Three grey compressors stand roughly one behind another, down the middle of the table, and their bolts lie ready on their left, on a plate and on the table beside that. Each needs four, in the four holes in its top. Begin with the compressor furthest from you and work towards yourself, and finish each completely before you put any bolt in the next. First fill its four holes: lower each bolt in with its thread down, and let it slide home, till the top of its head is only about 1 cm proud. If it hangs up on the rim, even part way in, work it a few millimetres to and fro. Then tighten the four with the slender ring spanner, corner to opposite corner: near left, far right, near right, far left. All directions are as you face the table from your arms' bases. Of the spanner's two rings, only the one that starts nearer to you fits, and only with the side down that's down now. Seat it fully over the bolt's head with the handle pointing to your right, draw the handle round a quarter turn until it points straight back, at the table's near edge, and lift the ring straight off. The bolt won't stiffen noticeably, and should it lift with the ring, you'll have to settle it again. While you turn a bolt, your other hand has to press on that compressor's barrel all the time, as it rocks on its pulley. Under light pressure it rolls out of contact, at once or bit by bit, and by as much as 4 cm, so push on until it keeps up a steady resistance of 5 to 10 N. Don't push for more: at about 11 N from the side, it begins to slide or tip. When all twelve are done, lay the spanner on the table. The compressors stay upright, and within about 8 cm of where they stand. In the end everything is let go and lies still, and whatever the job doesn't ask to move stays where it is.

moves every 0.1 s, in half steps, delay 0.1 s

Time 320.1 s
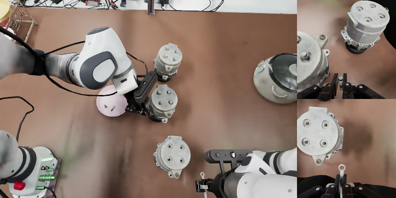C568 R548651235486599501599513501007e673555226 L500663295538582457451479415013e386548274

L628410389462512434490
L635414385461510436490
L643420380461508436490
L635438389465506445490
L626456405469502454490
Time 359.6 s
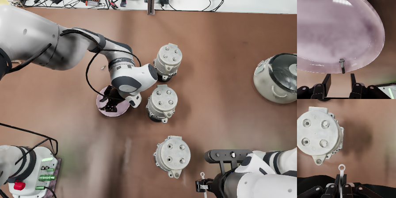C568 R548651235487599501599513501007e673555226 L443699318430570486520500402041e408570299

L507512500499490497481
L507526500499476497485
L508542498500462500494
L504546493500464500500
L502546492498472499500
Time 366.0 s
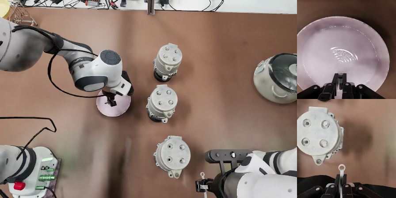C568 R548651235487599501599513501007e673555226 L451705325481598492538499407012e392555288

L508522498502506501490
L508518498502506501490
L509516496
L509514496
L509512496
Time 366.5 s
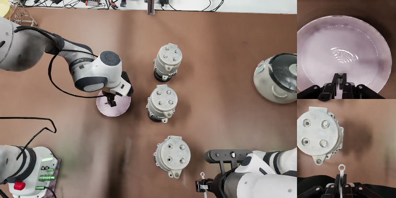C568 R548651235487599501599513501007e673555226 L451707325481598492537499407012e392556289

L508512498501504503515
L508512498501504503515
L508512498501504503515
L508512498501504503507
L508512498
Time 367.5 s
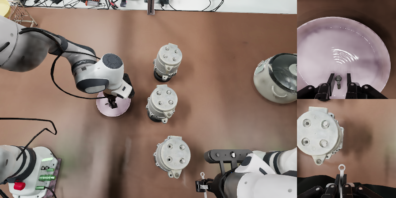C568 R548651235486599501599513501007e673555226 L452708324480598492535500406027e393557291

L501498505
L502498504
L502498504
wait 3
L500500504
L498504508
L497504505
L496502502
L497502501500500500473
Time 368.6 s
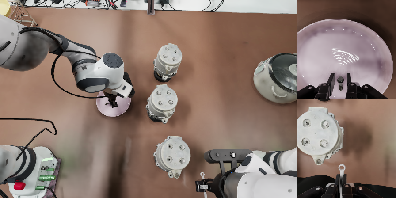C568 R548651235486599501599513501007e673555226 L452709325481598493535500406027e393557291

L497500501500500500473
L499500502500500500476
L499500502500500500486
L499500502500500500487
L499500502500500500487
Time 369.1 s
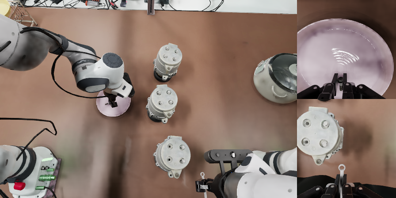C568 R548651235486599501599513501007e673555226 L452709326480598493535500406013e393557291

L497500501500500500487
L498500499
L498500499
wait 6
L500488500
L500478500
L509446496498502496490
L517414494493504491490
L539372486488512481490
L552342482485518475490
L566332474483524467490
L575334467483528462490
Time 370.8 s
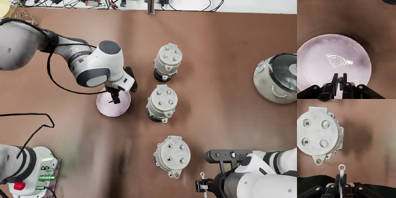C568 R548651235486599501599513501007e673555226 L461694324491599486531489406013e391552283

L583344458481532457490
L587356451482534452490
L591366444480534447490
L593372441482534443490
L593380429484532440490
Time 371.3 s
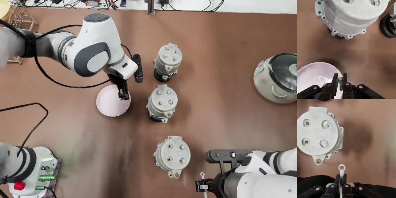C568 R548651235486599501599513501007e673555226 L480667316517595473508471405013e389546265

L593386420485532438490
L587396400489530436490
L581404385492528435490
L567422370497524433490
L551440358499522434490
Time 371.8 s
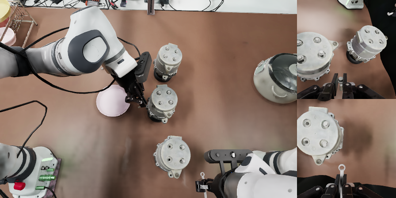C568 R548651235486599501599513501007e673555226 L500648299546577457477463410013e389545254

L538464348503516437490
L531480344504514438490
L540496349507510441490
L552506357510506443490
L560522387511502453490
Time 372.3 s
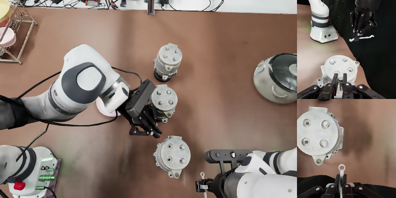C568 R548651235486599501599514501007e673555226 L512641268567552447453474415013e387545241

L567536414510498464490
L554544451508496475490
L545548478504496481490
L534540501502496489490
L528534512500494493490
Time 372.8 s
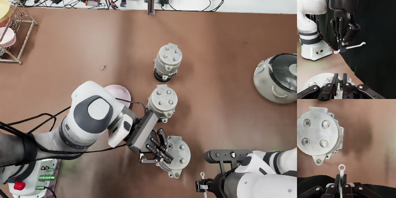C568 R548651235486599501599514501007e673555226 L520646251575540447447488416013e389545243

L521524515500494496490
L517516515502494497490
L513512513502494497490
L511508513504494498490
L509506512504492498490
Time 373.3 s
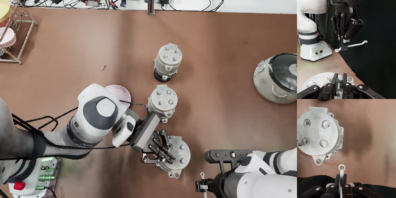C568 R548651235486599501599514501007e673555226 L522650251575538446446487417013e392545252

L508506514504492498490
L508504514505492499490
L506506513504494500490
L506506513504494500490
L506506513503494499490
L506506513503494499490
L505506512503494499490
L506504513504494500490
L506504513504494500490
L506504513504494500490
L505506512504494500490
L505506512504494500490
L505506512504494500490
L505506512504494500490
L505506512504494500490
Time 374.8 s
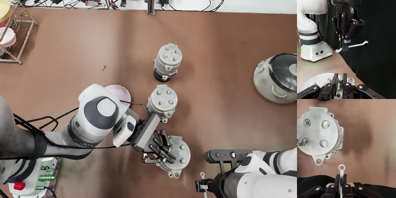C568 R548651235486599501599514501007e673555226 L523650251575538446447488416013e392545252

L504504509503494499490
L505502508
L501500505
L501500505
L500500507
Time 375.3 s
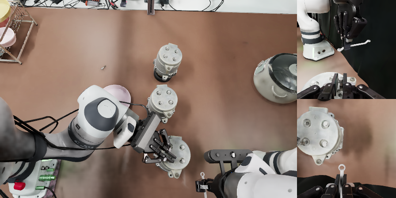C568 R548651235486599501599514501007e673555226 L523650252576539449449489415013e392545252

L501500505
L501500505
L500500504
L500500504
L501502505
L502504508
L500506507
L501508505
L501510505
L501512503
L501512503
L501512503
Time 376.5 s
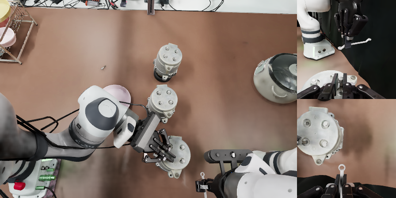C568 R548651235486599501599514501007e673555226 L523652252576539449449489415013e393546254

L501512503
L501512503
L500514504
L498516503
L496520502
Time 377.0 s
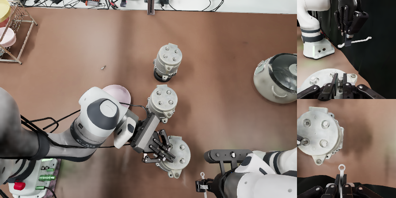C568 R548651235486599501599514501007e673555226 L523654252577539449449489415013e394546256

L496518502
L498516503
L498512503
L498508503
L498506503
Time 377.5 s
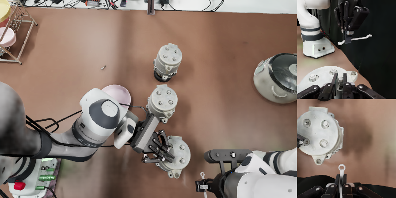C568 R548651235486599501599514501007e673555226 L523656252577539449449489415013e395546259

L498504503
L498504503
L498504503
L498504503
L498504503
L498502503
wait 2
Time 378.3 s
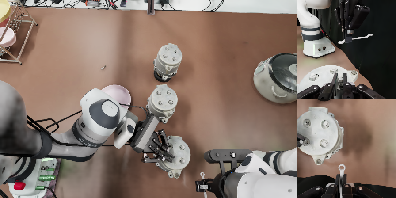C568 R548651235486599501599514501007e673555226 L523656252577539449449489415013e395547259

hold
hold
L498500499500500500528
L498500499500500500528
L498500499500500500528
L498500499500500500519
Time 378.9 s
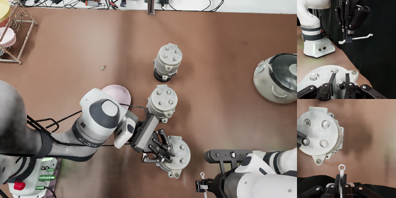C568 R548651235486599501599514501007e673555226 L523656253577539449449489415026e395547259

L498502499500500500511
hold
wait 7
L495492504
L490484508
L471466522494496506500
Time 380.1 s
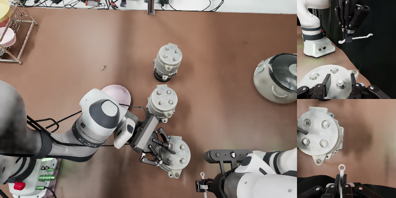C568 R548651235486599501599514501007e673555226 L523657253577539449449489414041e394546258

L453450533487492513500
L422448561476480530500
L396452583466470545500
L384468599456462555500
L382482602451454559500
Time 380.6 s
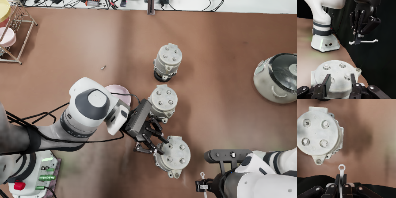C568 R548651235486599501599514501007e673555226 L515652264578542453462471412041e390545248

L389496597448450560500
L398506591444446560500
L408510585442442559500
L414514584440438558500
L419516582440434555500
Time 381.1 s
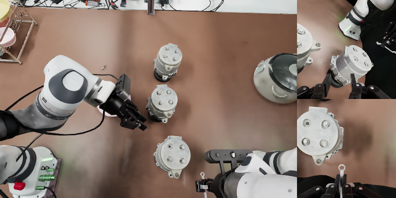C568 R548651235486599501599514501007e673555226 L498653284575555464508438422041e385545237

L424518583442432554500
L427520585444428553500
L430522587446426552500
L433524586448422548500
L436522585449420547500
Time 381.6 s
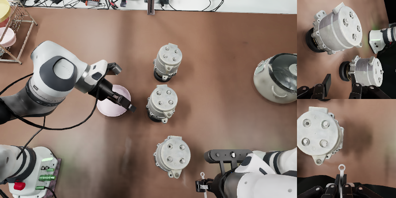C568 R548651235486599501599514501007e673555226 L485658301570567474557426463041e385545237

L439522585450418542500
L440524586451416541500
L445526586453414537500
L447530587454412535500
L451530587456412532500
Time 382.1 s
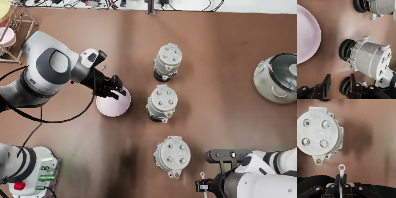C568 R548651235486599501599514501007e673555226 L472663317562577488578441522041e387545239

L453530588455410529500
L455532592458408524500
L454532594461406523500
L456534595463406520500
L456536595465404516500
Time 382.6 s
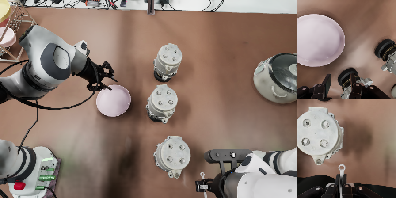C568 R548651235486599501599514501007e673555226 L461669334552586501556466576041e388545246

L457536597468404511500
L456540599469402510500
L455542604473402507500
L456546606475402504500
L456550611478402498500
